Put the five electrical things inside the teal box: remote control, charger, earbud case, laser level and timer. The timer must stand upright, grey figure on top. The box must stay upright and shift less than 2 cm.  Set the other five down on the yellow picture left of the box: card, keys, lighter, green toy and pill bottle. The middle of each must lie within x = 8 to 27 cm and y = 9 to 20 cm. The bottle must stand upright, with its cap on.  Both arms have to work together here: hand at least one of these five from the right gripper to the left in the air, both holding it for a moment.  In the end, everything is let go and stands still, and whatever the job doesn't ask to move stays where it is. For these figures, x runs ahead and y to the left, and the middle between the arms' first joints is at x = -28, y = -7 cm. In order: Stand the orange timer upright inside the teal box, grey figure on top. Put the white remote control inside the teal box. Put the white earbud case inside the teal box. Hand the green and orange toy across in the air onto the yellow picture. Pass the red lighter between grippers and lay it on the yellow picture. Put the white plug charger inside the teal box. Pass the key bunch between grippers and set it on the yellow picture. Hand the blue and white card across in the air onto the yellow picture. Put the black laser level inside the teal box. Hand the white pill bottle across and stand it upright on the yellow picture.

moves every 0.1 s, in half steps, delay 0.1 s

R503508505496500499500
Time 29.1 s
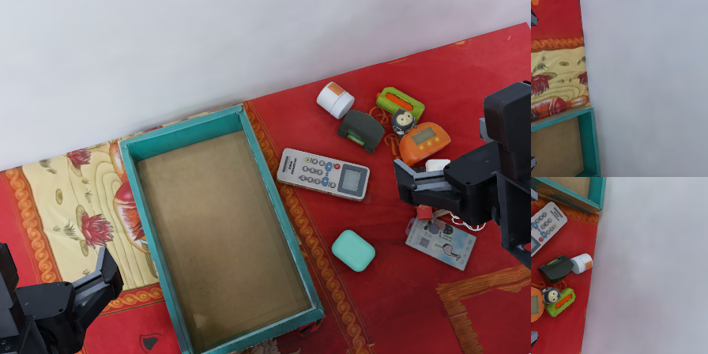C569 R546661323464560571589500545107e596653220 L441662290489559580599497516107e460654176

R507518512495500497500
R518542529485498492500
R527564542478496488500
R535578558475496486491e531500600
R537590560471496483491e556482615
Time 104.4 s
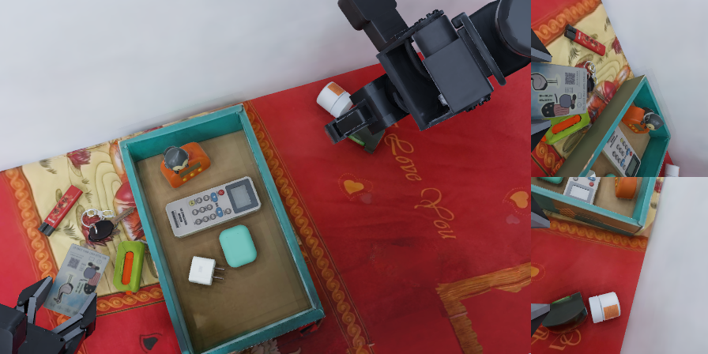C569 R529682340469594515577516562071e613611296 L434699285524557579594505468056e402613179

R542568547511460482500 L487542511498500493500
R531566534510464484500 L495532511
R517548516505474489500 L502520509
R506530508504486493500 L501512504
R501512506503494497500 L501504502
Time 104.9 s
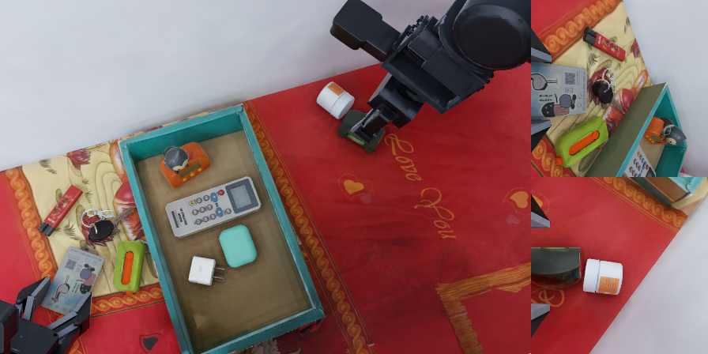C569 R537698349478596514556501583071e606611299 L431708287526558577595501467055e406621180

R500504502
hold
hold
hold
hold
R500508500 L500500500500500498516
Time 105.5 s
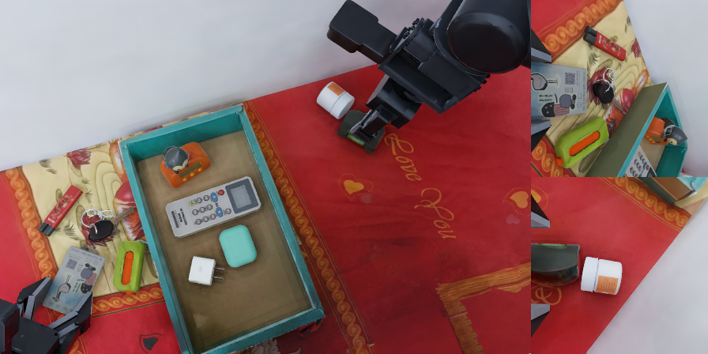C569 R537699349478597514554500584071e605611300 L431709287527558577594500467055e406622180

R500518500 L500500500500500500516
R498536500 L500500500500500500512
R498552500500502500500
R499550498 L499492498
R499544496 L499484496
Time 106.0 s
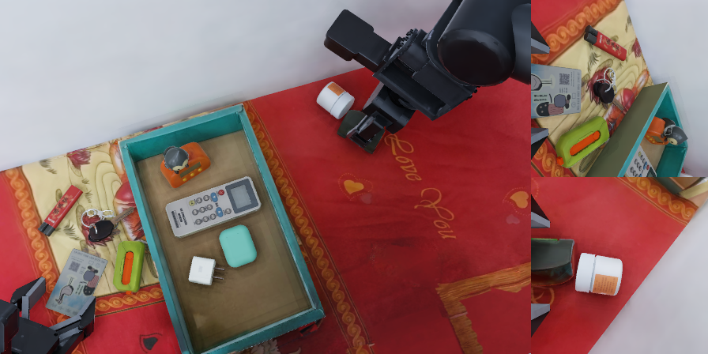C569 R537706350478596515555499584071e604614300 L431709287527557577594500467070e406621180

R499528498 L495464488
R499518498 L492446482
R500508500498500500493 L490428473
R500502498498500500493 L493422469
R500500500500500500468 L496440474
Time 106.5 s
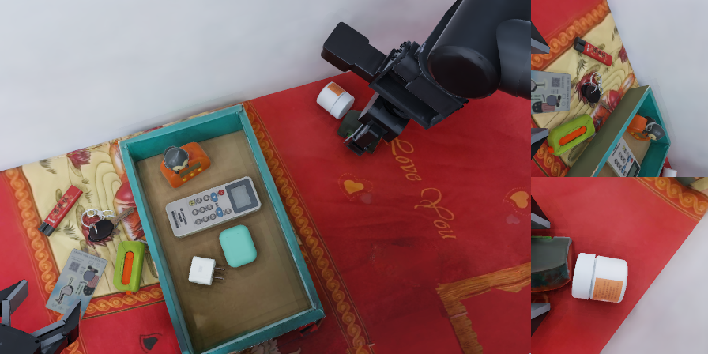C569 R537711350479597514555500584068e602616299 L429696284526557578595500468070e400608180

R500500500502500500472 L501464480
R500500500500500500481 L501486486
R499500498500500502487 L502498492
R500500500500500500487 L501502496
R500500500500500500487
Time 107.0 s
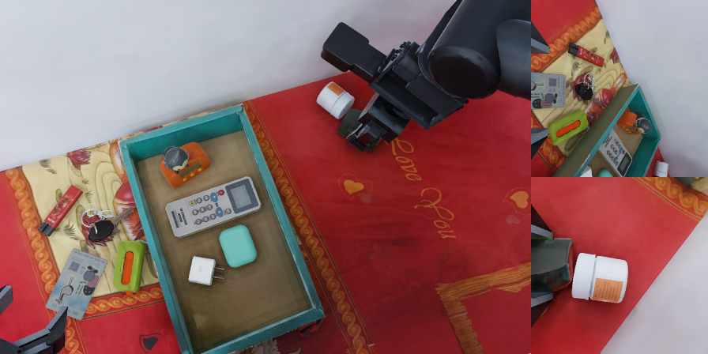C569 R537711350478597514555500584052e602616299 L429689281527557577594500467070e395594185

R500490498
R499478498
R491450487500504500490
R482426479501508502490
R464418454501510502490
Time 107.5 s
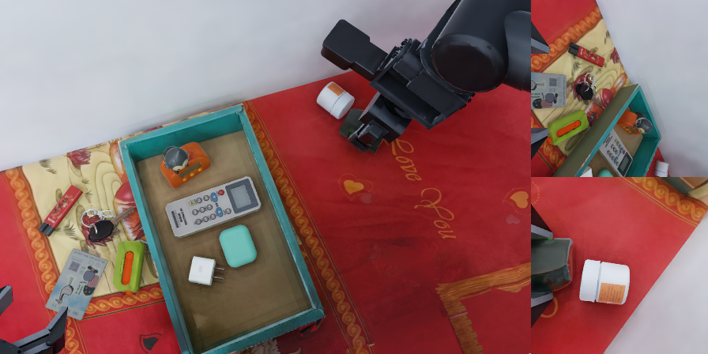C569 R536705347480597514557500582052e603615299 L429689281527557577594500467070e395594185

R453422431501512502490
R438438407499510504490
R436450398500512502490
R430466390499512504490
R425476385500510508490e490552473
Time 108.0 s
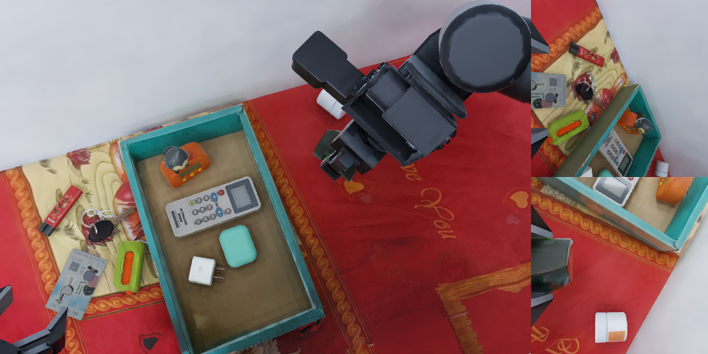C569 R523688328482597518567499575052e605619296 L429689281527557577594500467070e395594185

R428490382500510510490e486558466
R425498377497510512490
R428516380496510509490
R428532382494510507490
R440556399494512501490
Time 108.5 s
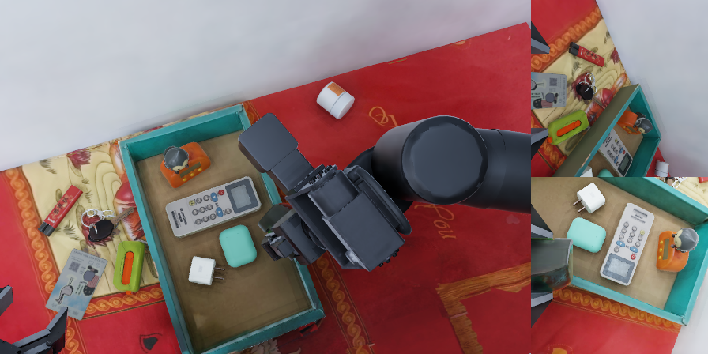C569 R505688301477595521574503567052e599632289 L429689281527557577594500467070e395594185

R445570413495512497490
R466578444496512491490e450536476
R478576464497510489490e456522485
R492560490500506492490
R495544495
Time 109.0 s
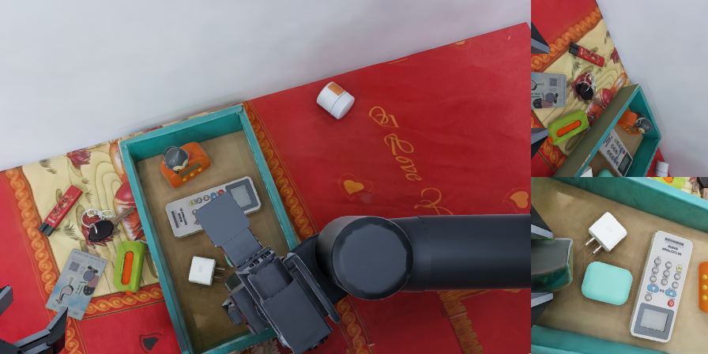C569 R495704286483596521581501559052e587643281 L429689281527557577594500467070e395594185

R500528500
R500516498
R499508498500502498514
R500504498500502498514
R499502498500500500512e500492510
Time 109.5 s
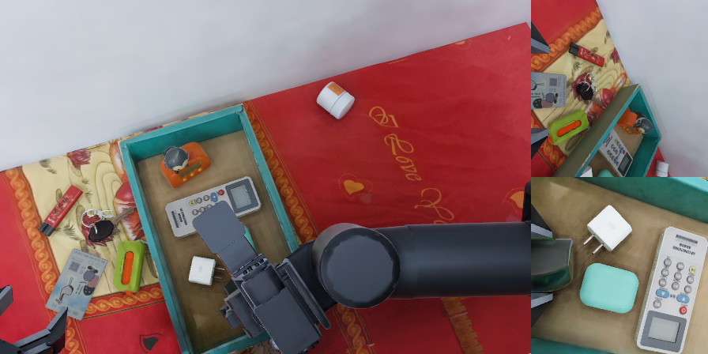C569 R494710286485597521581500558057e585644280 L429689281527557577594500467070e395594185

Re502492511
hold
hold
hold
R502490500
R502480499
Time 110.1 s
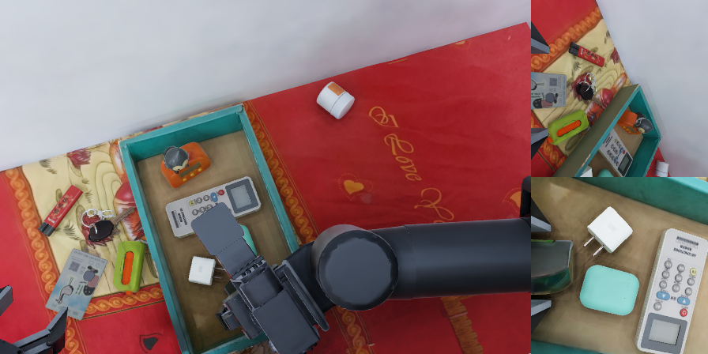C569 R494710285485597521581499558065e585642282 L429689281527557577594500467070e395594185

R503450503500488502500
R506426508499476504500
R511410531503462505500
R518408545505450505500
R525416574511446505500e525408574
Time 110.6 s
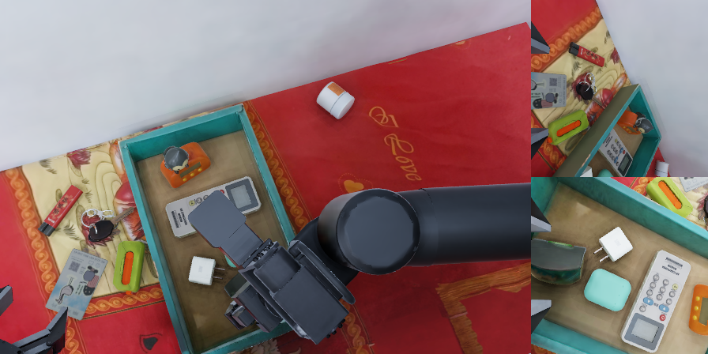C569 R497696286480597516566502575065e588635289 L429689281527557577594500467070e395594185

R531426592516446502500e521406567
R538444604522448493500
R539458610525450490500
R537472612526452488500
R537478610524454485500
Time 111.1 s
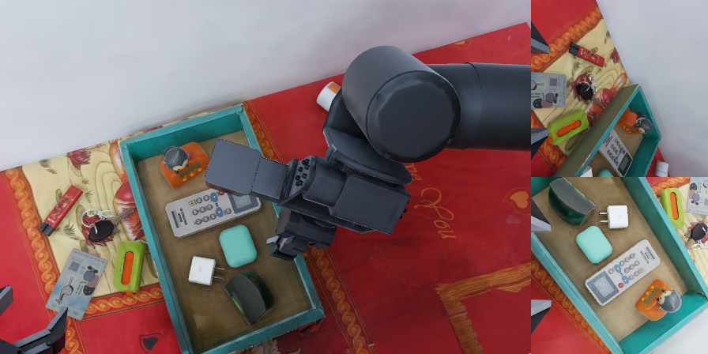C569 R506682309475595518522488597065e592615303 L429689281527557577594500467070e395594185

R537488602523454481500e509412531
R539494600524450477500e508388535
R545504604526448471500e499388531
R547512602525450467500
R546522589517456463500
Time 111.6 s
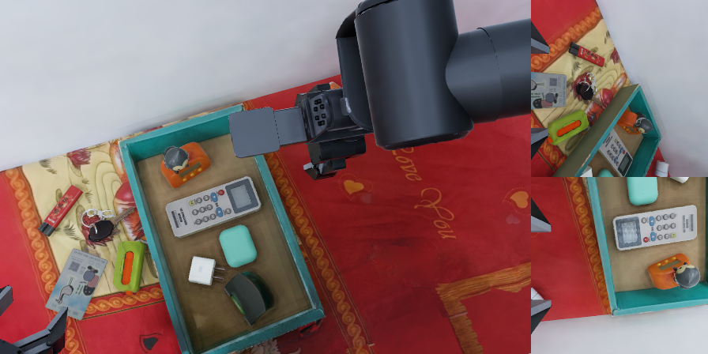C569 R515682336484595528471468590065e590594310 L429689281527557577594500467070e395594185

R543526587512460460500
R540532582505464456500
R537536577499468452500
R529542565494472455500
R524546553492476459500
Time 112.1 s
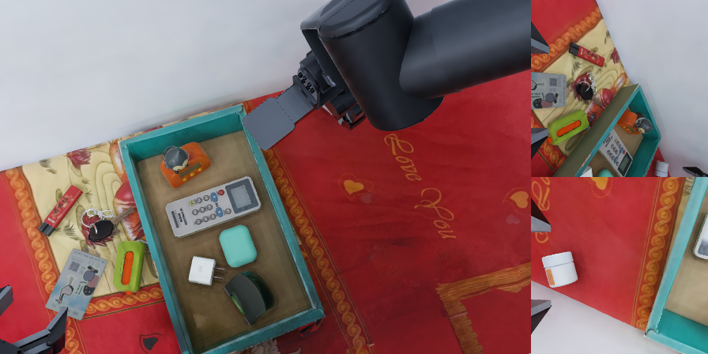C569 R523690353508596527437484576065e577583313 L429689281527557577594500467070e395594185

R518538537495482470500
R512530519496488481500
R506518508498496491500e492522498
R501508502e504516499
R499504498
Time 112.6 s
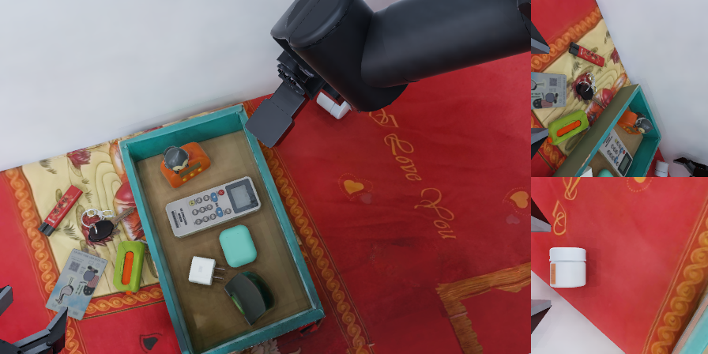C569 R526697360524594526427500568065e566587312 L429689281527557577594500467070e395594185

hold
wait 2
R500508502500498500495
R501518504500498500495
R502536507498498500494
R504548507
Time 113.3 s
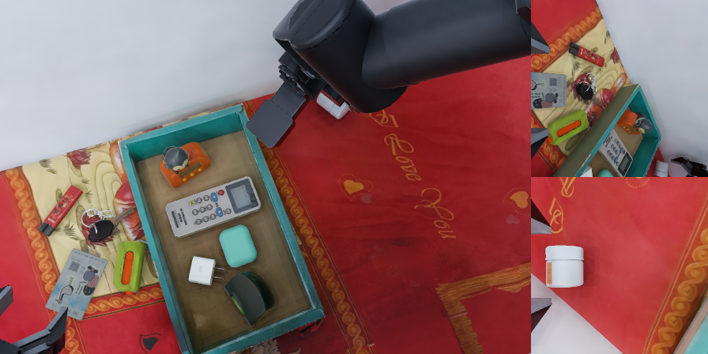C569 R526699360523594525426500568061e566590312 L429689281527557577594500467070e395594185

R507548506
R506542501e504544493
R502528500e507534496
R501520494
R498508500
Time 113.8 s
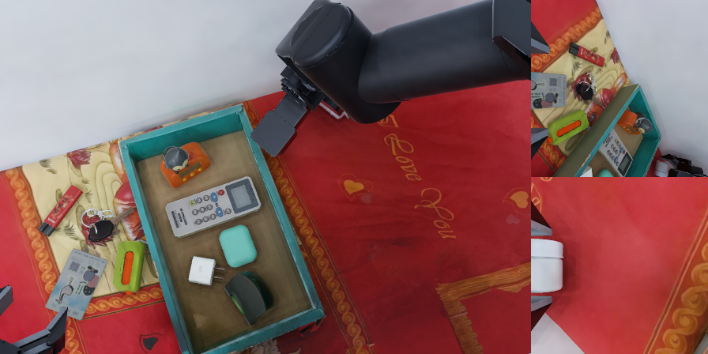C569 R528709362524594525426501567058e565598311 L429689281527557577594500467070e395594185

R498502500
R498500500501498502472
R496500499500498502472
R498500500500500500481
R498498501500500500488
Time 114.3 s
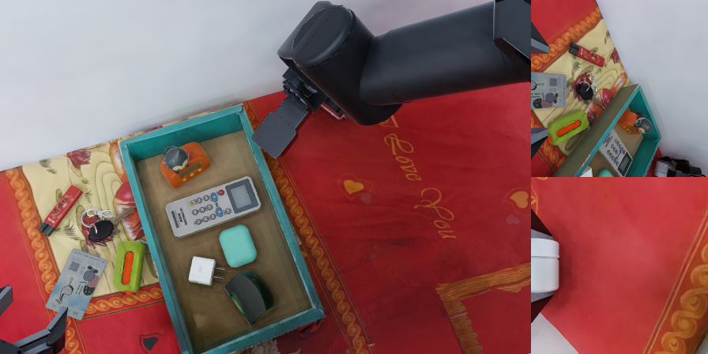C569 R528709361523594525426500567044e565599311 L429689281527557577594500467070e395594185

R498500500500500500488
R498500500500500500488
R498490500 L512498501503500503500
R499482498 L522496503507502506500
R498462489497502505490 L554492507516504510500
R499448479493506511490 L575486512523506516500
R493442469498510526490 L600480514530508520500
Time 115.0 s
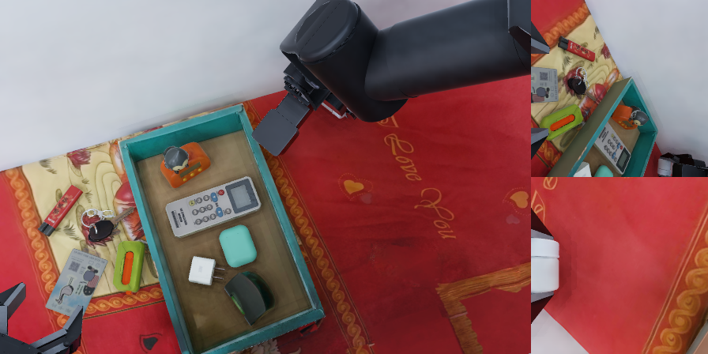C569 R528705360522595523427500568044e569595311 L436688281525553581593510465070e397599182

R488446458499510537490e603470500 L607476516536508523500
R485452443497512545490e615486491 L617476516536508521500
R474454436498512549490 L617474518536508523500
R468458422487518544490 L617474520536508523495
R463460415479522542490 L616476524536508523495
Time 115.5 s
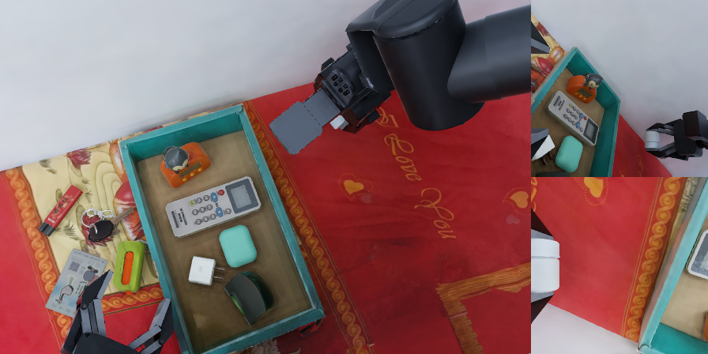C569 R524693347490597521439478576044e592590310 L463682285522531593584543466070e408621175

R457462415473524537490 L610480531534508523495
R458466411466526531490 L603484535532508520500
R449470415463524526490 L580486536527506517500e561564519
R449472415460524521490 L563490536521506515500e553552521
R445476421458522512490 L538496528512504511500
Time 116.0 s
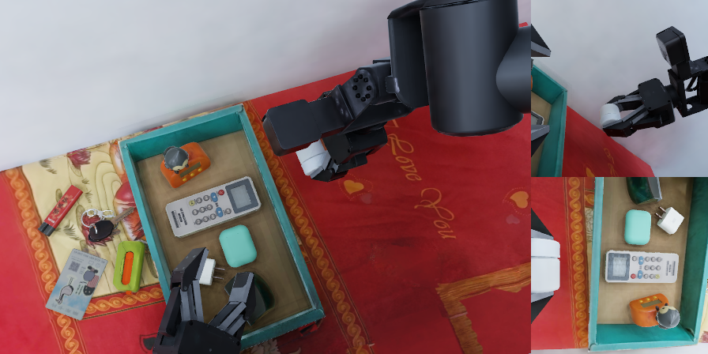C569 R513684325465594498465489593044e603594306 L488677292526508596571566476065e424640176

R444478425455518506490e472538504 L522498520507502506500
R442484434453512497490e446536511 L510500511
R445488439451506490490 L505500505
R448490452458500486490
R451492463463498483490
